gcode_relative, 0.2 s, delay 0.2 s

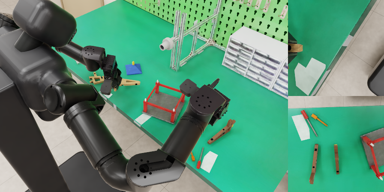R 418 -476 268, 34 13 -93, 94 -3 33, 108. L 406 104 58, 21 15 -97, -56 83 1, 14. Camera -202 -740 1057, 49 49 -72, 72 -70 1

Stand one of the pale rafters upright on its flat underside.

T2 G91 G1 X7.5 Y1.5 Z15.9 A-7.1 B8.2 C5.1 S0.0
